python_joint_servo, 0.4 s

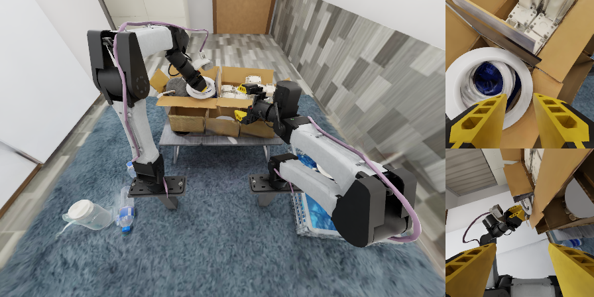R joints 13 34 18 5 -32 99, 238 -86 463, 70 70 -16, -28 6 -96, 79. L joints -13 105 96 -60 26 44, 394 65 432, 21 -50 -84, -89 -46 5, 39. Camera -248 -3 799, 61 -3 -79, -3 -100 2
right.servo_j([0.219, 0.592, 0.318, 0.086, -0.561, 1.721])
right.gripper.move(0.079)
left.servo_j([-0.233, 1.839, 1.681, -1.048, 0.449, 0.766])
left.gripper.move(0.039)

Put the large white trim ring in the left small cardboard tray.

right.servo_j([0.270, 0.661, 0.320, 0.196, -0.490, 1.733])
right.gripper.move(0.078)
left.servo_j([-0.236, 1.847, 1.684, -1.054, 0.480, 0.769])
left.gripper.move(0.038)
